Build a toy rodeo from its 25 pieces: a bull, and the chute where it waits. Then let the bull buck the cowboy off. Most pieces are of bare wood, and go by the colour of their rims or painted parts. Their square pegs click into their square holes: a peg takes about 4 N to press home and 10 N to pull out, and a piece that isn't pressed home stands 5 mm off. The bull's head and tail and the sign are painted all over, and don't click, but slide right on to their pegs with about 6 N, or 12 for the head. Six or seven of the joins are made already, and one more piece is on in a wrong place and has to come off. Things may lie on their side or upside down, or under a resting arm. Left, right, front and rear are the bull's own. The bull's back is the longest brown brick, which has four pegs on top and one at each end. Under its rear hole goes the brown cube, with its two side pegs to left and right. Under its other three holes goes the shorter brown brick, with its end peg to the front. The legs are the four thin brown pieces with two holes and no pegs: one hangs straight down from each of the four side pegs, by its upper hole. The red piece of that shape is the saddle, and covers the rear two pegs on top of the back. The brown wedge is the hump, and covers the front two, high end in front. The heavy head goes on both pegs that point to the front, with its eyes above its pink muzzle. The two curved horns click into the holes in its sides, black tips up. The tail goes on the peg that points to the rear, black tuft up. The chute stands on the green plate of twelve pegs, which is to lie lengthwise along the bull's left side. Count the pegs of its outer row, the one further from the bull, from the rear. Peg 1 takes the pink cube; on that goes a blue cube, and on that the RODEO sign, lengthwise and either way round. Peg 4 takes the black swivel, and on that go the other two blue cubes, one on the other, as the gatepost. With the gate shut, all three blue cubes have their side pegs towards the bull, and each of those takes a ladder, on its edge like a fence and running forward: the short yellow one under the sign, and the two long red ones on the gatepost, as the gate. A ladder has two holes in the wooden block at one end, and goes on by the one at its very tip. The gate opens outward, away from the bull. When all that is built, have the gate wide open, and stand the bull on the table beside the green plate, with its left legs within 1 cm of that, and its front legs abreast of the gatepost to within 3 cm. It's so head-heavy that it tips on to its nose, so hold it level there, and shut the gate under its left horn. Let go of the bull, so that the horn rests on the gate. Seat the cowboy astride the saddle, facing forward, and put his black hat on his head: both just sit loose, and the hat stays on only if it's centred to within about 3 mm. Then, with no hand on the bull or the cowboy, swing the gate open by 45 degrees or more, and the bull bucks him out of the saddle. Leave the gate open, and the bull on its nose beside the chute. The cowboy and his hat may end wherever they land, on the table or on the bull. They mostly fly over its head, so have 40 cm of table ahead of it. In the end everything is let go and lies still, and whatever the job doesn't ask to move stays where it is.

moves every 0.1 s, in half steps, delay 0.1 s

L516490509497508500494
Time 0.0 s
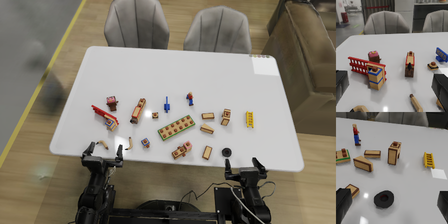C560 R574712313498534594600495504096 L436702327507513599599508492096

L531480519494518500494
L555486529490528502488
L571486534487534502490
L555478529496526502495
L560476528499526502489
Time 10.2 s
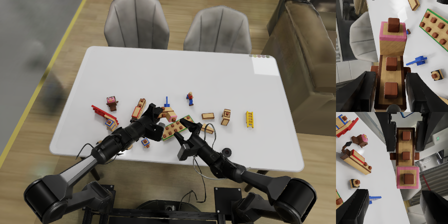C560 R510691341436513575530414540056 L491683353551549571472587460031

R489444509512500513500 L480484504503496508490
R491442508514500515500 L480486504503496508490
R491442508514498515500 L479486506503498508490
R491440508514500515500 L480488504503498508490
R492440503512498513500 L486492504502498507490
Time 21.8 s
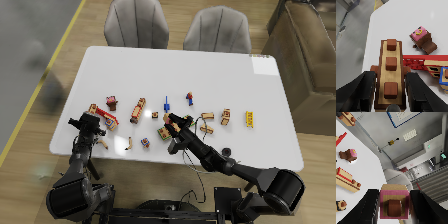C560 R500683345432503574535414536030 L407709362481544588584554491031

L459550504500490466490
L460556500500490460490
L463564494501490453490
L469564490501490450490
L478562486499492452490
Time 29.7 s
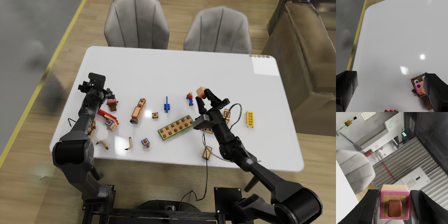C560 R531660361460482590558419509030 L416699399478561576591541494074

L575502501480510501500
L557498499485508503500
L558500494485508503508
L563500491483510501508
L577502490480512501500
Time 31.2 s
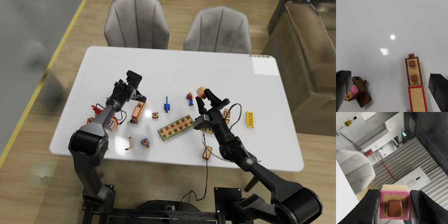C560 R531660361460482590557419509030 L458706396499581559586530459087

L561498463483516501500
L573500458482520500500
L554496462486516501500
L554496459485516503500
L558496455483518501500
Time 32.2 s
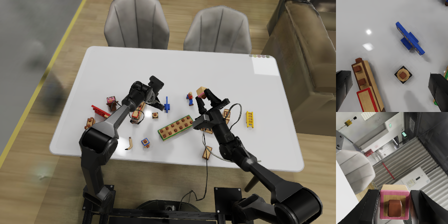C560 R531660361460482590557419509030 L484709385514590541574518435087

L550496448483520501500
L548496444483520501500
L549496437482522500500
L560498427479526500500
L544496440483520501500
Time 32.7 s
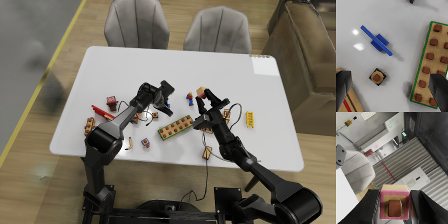C560 R531660361460482590557419509030 L495711378520593532565512425087

L543500437483522501500
L546506431480524501500
L551508425480526501500
L538528438482520503500
L520540452483514504500
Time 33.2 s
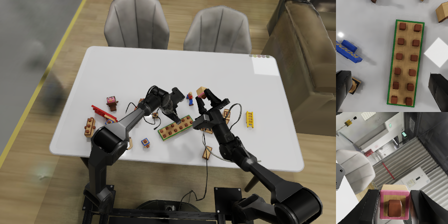C560 R531660361460482590557419509030 L507715368525595520553504415087

L504538464486508504500
L498538472489506504500
L497530473492504503500
L498526475492504503500
L497520473492504503500
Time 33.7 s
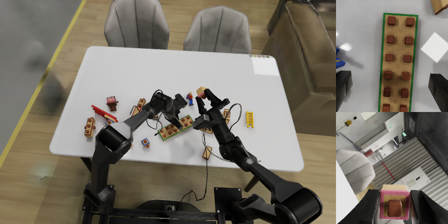C560 R531660361460482590557419509030 L508723366524596517551502414087

L498514475492504503500
L498510475492504503500
L500508476493502502500
L500510476493502502500
L500510476492502503500
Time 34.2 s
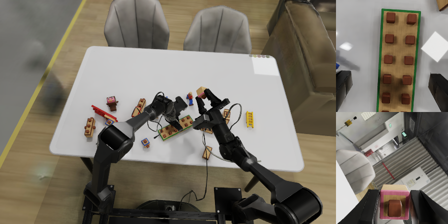C560 R531660361460482590557419509030 L508728366524596517551502414087

L497504476492504503500
L497498476492504503500
L497492476493504502500
L495490475493502502500
L495488475493502502500
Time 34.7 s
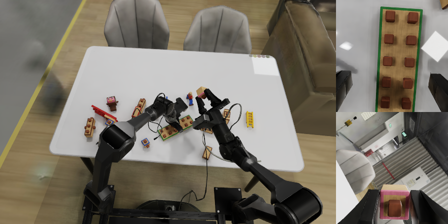C560 R531660361460482590557419509030 L509730367524596516551502414087

L495488475492504501500
L495488478493504502500
L496488483
L497490492
L498496496
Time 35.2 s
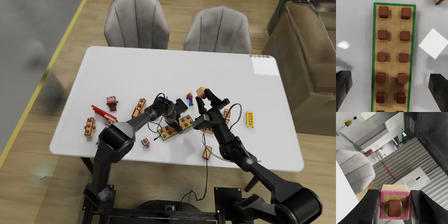C560 R531660361460482590557419509030 L508729364523596513550500413087

hold
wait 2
L504518501
L507532501500498500500
L509532502
L510538506
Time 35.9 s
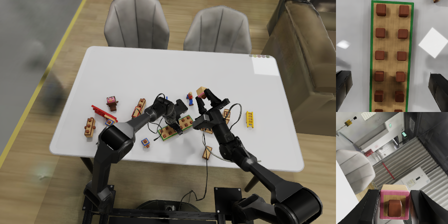C560 R531660361460482590557419509030 L509731363523596513549500413087

L509538508
L508538509
L506530508
L508526507
L508524507
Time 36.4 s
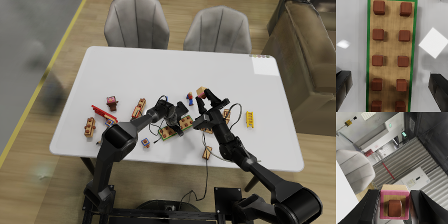C560 R531660361460482590557419509030 L510735364523597513549500413087

L508526507
L508528507
L506526508
L505520507
L503514505
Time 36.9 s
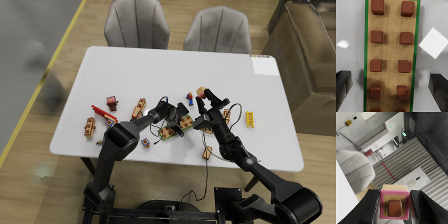C560 R531660361460482590557419509030 L510738364523597513550500413087

L503510505500498500460
L503510505500498500460
L503508505500498500460
L503504505501498498460
L503504503501500498460
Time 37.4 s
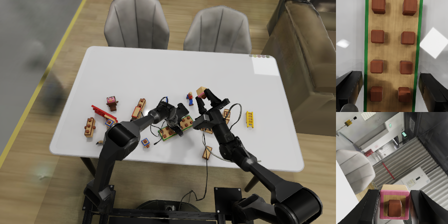C560 R531660361460482590557419509030 L510739364523597512550500413063

L503504503500500500460
L503504503
L503504503
hold
hold
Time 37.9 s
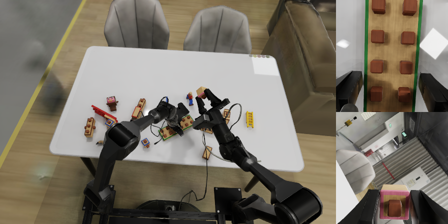C560 R531660361460482590557419509030 L511739365523597513550500414063

hold
L500482500
L500462500
L498440496500504500490
L498420490500508500490
L497406479502522501490
L499394467503536500490
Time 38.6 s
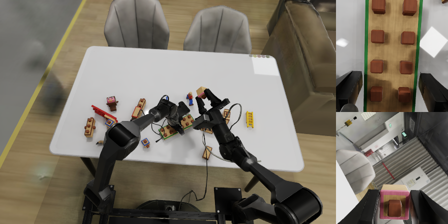C560 R531660361460482590557419509030 L511736364522597511549498413063

L500420457504546501490
L499448452503550500490
L499490452503548500490
L495518454500542500490
L494520464500532500490
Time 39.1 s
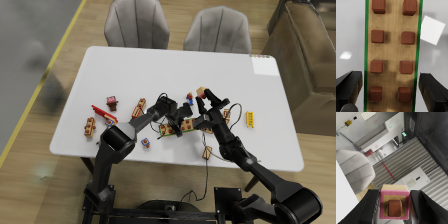C560 R531660361460482590557419509030 L512730357524597504518500402063

L498516477503520497490
L499514486501512496490
L498514487500508497490
L498512487498506499490
L496510489
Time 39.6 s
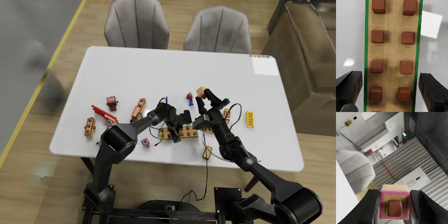C560 R531660361460482590557419509030 L512735355526597503509501400063

L498508490
L498506490
L497506492
L497506492
L497500492
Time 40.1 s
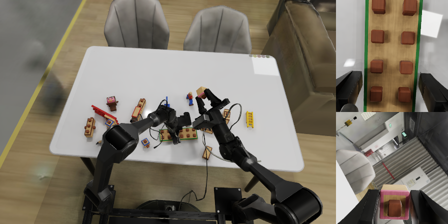C560 R531660361460482590557419509030 L512739355526597503508501400063

L495496490
L495496490
L495496490
L495496490
L495496490
L497496492
L495496493
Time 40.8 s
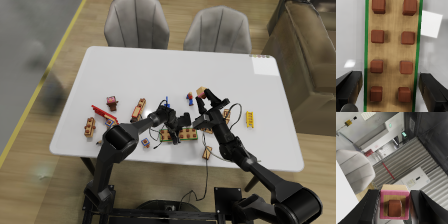C560 R531660361460482590557419509030 L512739354526596503507501400063

L495496493
L497496495
L497496497
L498496499
L498496499
hold
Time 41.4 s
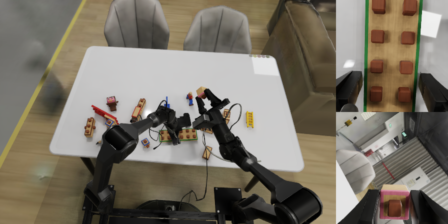C560 R531660361460482590557419509030 L512739354526596502507500400063

hold
hold
L500496503
L500496503
L500498503
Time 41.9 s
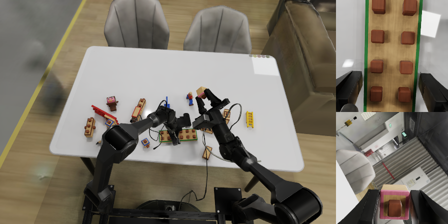C560 R531660361460482590557419509030 L512739353526597502508500400063

hold
hold
hold
L502498501501500498517
L502498501501500498517
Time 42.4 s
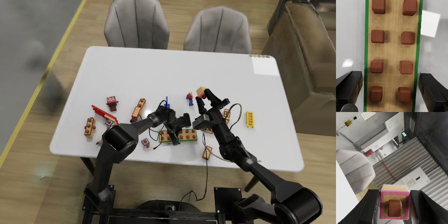C560 R531660361460482590557419509030 L512739353526597501508499400064

L502500501501500498515
hold
L500504500
hold
hold
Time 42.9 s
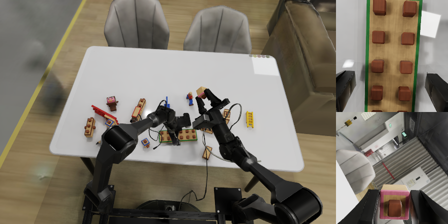C560 R531660361460482590557419509030 L512739353526596502508500400079

R494526516488500492490 L496488499
R490552533473502485490 L491472498499500502500
R490550531475502486490 L493474496
R494562532470502482490 L484464500499498502500
R495568533466502481490 L479454506
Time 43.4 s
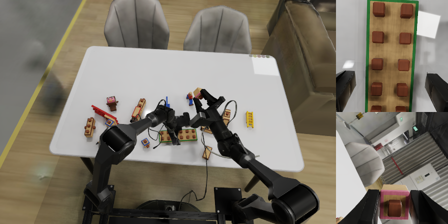C560 R529667365459495591551416518030 L511736352527596502507500400079

R499550526475502486490 L482460508
R499556523471500485490 L467456514502492501500
R500564524466500484490 L453452518503488500500
R499570523463500482490 L436446522504482501500
R498572517463500482490 L426448521504480501500
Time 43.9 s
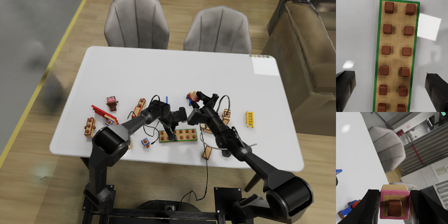C560 R528680370460520589541417537030 L506727355529596504512501401079

R499558510471500485490 L432460515503482503500
R503552505471498488490 L429464512504482501500
R504552501471498488490 L424464511504480501500
R504548501471498488490 L427468511504480501500
R502558494466496487490 L451482508502486501500
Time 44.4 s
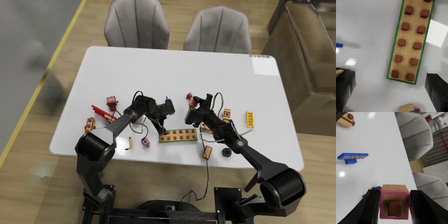C560 R527694372462545581530424557030 L491716359529595514527506404079

R503564490461496485490 L475496502497494503500
R504570483458494482490 L489506501
R507572477453492481490 L493508499
R510568469452490482490 L496508502
R510566464452490482490 L499508502
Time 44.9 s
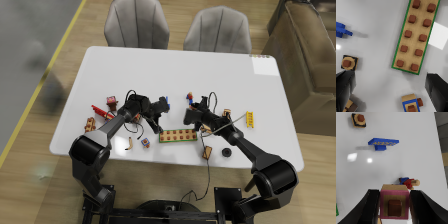C560 R527706370465567565519437575030 L488714359529595514529506404079

R509562455452488485490 L499506502
R509558450449488485490 L499506502
R510554443448486487490 L500506503
R508550436447486488490 L500504503
R509544428445486490490
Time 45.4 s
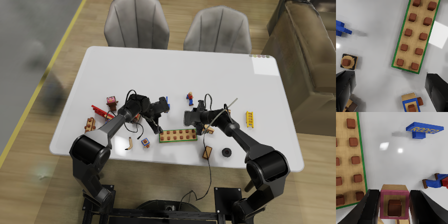C560 R529718364469588537505462593030 L488715359528595514529505404079

R510538424445486490490
R509524437458490493490
R509518437461490496490
R509516437461490496490
R508516436460488497490
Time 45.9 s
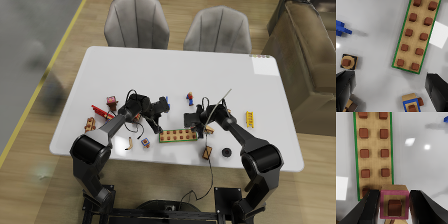C560 R530723357473595516497482598030 L488715359528595514529505404079

R507512437463490497490
R504512443470492498490
R505512449476496500490
R504514453477496502490
R504516453477496502490
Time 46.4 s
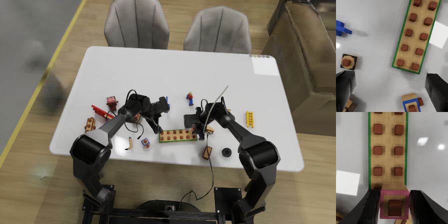C560 R531726355474596508494490599030 L488715359528595514529505404079

R505518451477496502490
R505514451479496500490
R504508453480498501490
R502502457483498501490
R502502457483498501490
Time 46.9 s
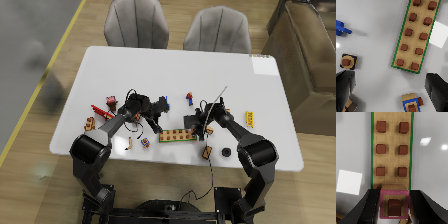C560 R531728354474596505493493599030 L488715359528595514529505404079

R502500457483498501490
R502500457483498501490
R503498463483498501490
R502496470487498500490
R503496479492498501490
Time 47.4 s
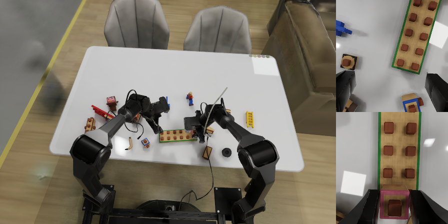C560 R531729351474596501493497600030 L488715359528595514529505404079

R502498489
R502500494
hold
hold
hold
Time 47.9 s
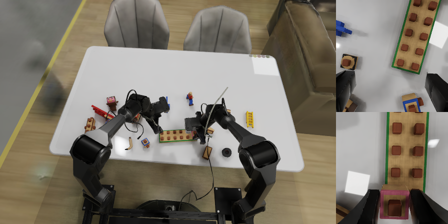C560 R531728349473596498493500600030 L488715359528595514529505404079

hold
R502504501
R504506501498502499490
R504508501
R503510500
R502510501
R502510501
R500508503
R500510503
R500510503
R500510503
R499510504
R499508504
R499508504
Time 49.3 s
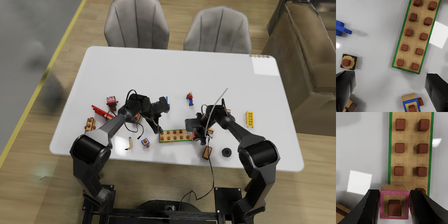C560 R532730349474596497493501600030 L488715359528595514529505404079

R497508503
R499514502
R500520500
R502530494495498496490
R508542488491498495490
